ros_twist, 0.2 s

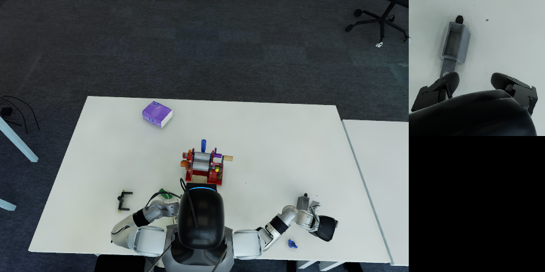R 142 -470 56, 47 -17 -87, -15 -98 11, 46, tips -16 56 131, -17 110 128, -50 43 60. L 193 13 85, 52 -5 -85, -9 -100 1, 63, tips 12 45 126, 13 119 134, 45 40 55. Camera -152 3 1053, 56 -1 -83, 2 -100 3

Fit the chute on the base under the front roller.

right_twist: {linear: {x: 0.000, y: 0.000, z: 0.000}, angular: {x: 0.00, y: 0.00, z: 0.00}}
right_gripper: {position: 0.051}
right_thumb: {thumb_x: 0.000, thumb_y: 0.000, thumb_z: 0.000}
right_index: {index_x: 0.000, index_y: 0.000, index_z: 0.000}
right_middle: {middle_x: 0.000, middle_y: 0.000, middle_z: 0.000}
left_twist: {linear: {x: 0.021, y: 0.000, z: -0.011}, angular: {x: -0.03, y: -0.12, z: -0.03}}
left_gripper: {position: 0.019}
left_thumb: {thumb_x: 0.000, thumb_y: 0.000, thumb_z: 0.000}
left_index: {index_x: 0.000, index_y: 0.000, index_z: 0.000}
left_middle: {middle_x: 0.000, middle_y: 0.000, middle_z: 0.000}
